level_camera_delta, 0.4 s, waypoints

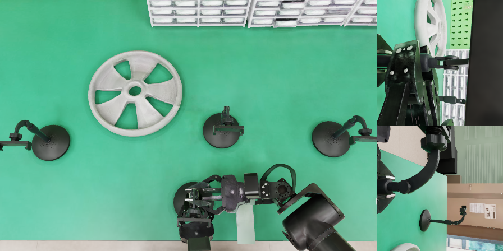R -2 821 132, -98 18 0, 0 0 100, 16. L 4 873 138, -7 17 98, 100 0 7, 16. Camera 947, -1 93 36, 100 1 0

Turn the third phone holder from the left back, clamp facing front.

R501502505500500500484 L500501501500499500484
